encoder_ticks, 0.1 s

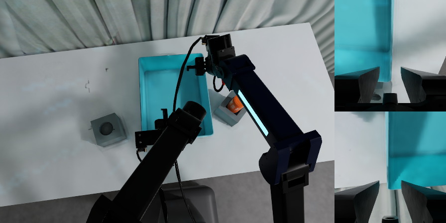R joints 12 144 123 -38 1 13, 595 -129 131, 51 9 -86, 0 99 10, 36. L joints -38 127 98 -69 -19 -130, 344 59 128, 9 33 -94, -100 0 -10, 36. Camera 245 42 827, 26 -2 -96, -9 -100 0
2183,3691,3446,1620,2056,2201,36,1621,3494,3161,1267,1831,573,36

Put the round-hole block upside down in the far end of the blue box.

2183,3669,3427,1614,2056,2201,37,1615,3488,3177,1236,1834,566,37
